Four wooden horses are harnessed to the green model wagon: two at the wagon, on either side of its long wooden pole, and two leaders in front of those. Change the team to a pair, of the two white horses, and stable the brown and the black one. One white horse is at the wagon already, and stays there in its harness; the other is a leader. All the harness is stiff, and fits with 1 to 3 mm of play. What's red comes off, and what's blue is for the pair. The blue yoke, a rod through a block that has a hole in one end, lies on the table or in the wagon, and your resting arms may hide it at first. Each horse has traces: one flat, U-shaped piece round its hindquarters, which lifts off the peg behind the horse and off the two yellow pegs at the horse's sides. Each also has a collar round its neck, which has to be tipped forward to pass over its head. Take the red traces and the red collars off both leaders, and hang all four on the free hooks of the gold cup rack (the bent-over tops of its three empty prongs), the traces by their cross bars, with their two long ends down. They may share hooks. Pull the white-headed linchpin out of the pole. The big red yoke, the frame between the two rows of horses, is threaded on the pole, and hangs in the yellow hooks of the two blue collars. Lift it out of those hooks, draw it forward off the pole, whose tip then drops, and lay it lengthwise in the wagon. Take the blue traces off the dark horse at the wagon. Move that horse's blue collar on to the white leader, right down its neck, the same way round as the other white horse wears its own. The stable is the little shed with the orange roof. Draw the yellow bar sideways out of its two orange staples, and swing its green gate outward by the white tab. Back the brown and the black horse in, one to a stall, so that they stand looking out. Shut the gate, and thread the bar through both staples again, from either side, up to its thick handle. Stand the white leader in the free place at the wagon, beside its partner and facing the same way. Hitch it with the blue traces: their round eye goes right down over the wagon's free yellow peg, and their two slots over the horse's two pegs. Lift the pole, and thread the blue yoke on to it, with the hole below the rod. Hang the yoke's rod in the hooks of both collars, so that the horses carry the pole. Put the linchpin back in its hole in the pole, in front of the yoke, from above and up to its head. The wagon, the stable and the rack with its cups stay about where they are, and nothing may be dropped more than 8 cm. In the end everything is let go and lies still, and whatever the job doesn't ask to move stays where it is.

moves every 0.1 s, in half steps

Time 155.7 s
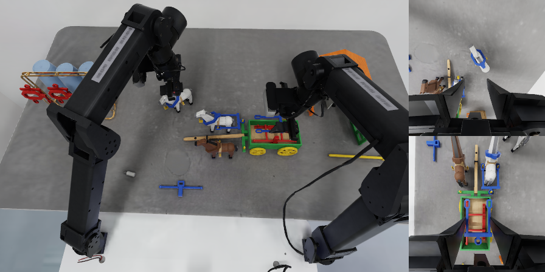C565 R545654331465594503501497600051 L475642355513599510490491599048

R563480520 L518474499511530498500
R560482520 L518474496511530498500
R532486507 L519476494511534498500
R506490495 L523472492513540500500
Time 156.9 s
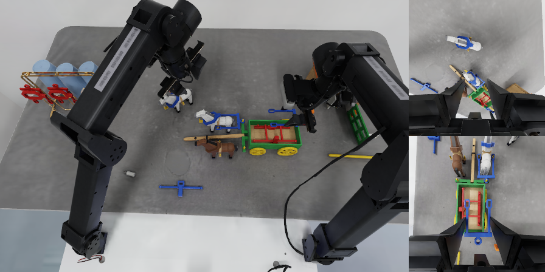C565 R554651334464593502500498600051 L487632349519597515561476576048

L524482491513544502500
L521490488511544506500
L522492487512546504495
L521492486512546504495
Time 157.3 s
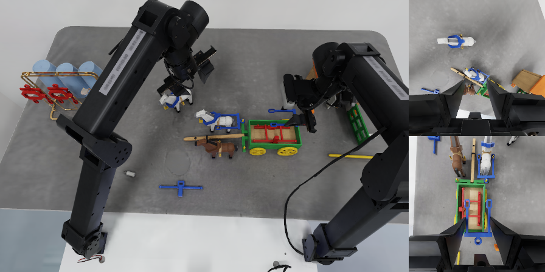C565 R554651334464593502500498600051 L490632346519597514580476554045

L523488490513546502500
L524486491514546501500
L523490490513546502500
L523494490513544502500
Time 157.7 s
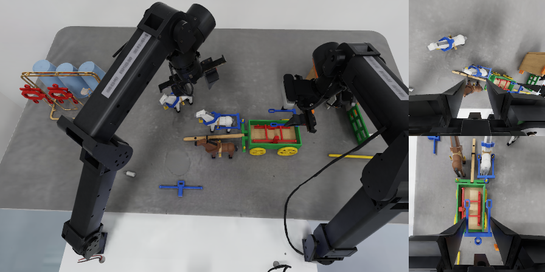C565 R554651334464593502500498600051 L493631343520597514593477528044

L524492488512544501500
L524492488512546501500
L522496487510546503500
L521500486508546506500
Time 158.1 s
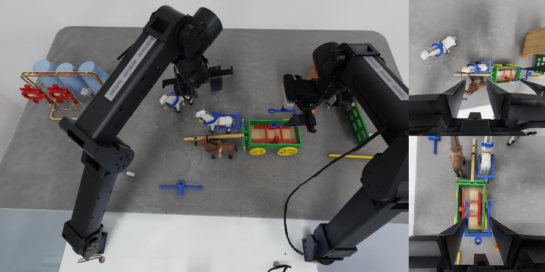C565 R554651334464593502500498600051 L497631340521597513598479500044

L522504484506546505500
L519506482505546506500
L520506483508546503500
L520508483506546505500
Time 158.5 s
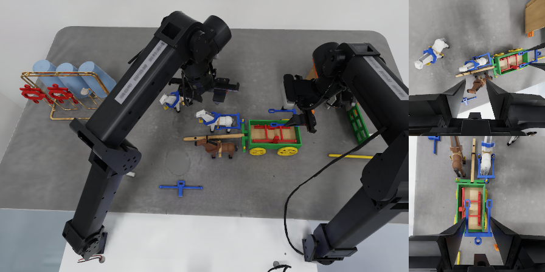C565 R554651334464593502500498600051 L500634336519598509595485472044

L522506484507546500500
L520506483506546502500
L522508484507546500500
L522510484507546500500
